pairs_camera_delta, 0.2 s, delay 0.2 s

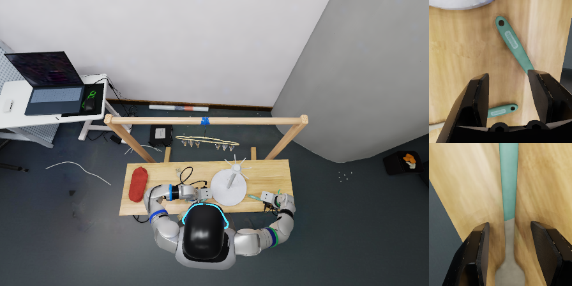R 297 327 1108, -29 27 92, 33 -87 36, 39. L -85 292 1067, 17 34 92, 13 92 -37, 38. Camera 1161, 1 -37 -93

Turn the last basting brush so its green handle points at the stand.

R: position x=-20 y=-20 z=-29 rotation rx=+1.6 ry=-2.2 rz=+1.7 grip=+1 | L: position x=-15 y=-6 z=-3 rotation rx=+0.1 ry=+8.5 rz=+14.8 grip=+1
